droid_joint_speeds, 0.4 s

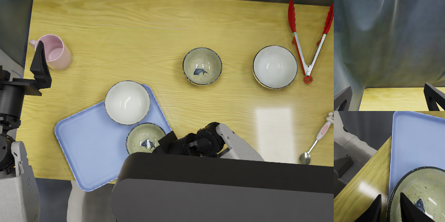R joints 13 -22 40 117 39 -1 77, 187 95 60, -29 67 -69, 81 55 19, 23. L joints -38 7 28 -144 22 24 12, 383 365 365, 100 0 -7, 0 -100 0, 89. Camera 160 55 1006, 18 1 -98, 7 -100 0

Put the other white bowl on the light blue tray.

[0.00, -0.01, 0.00, 0.06, 0.00, -0.03, 0.03, 0.72, 0.00, 0.00, 0.00, 0.00, 0.00, 0.00, 0.00, 0.01]
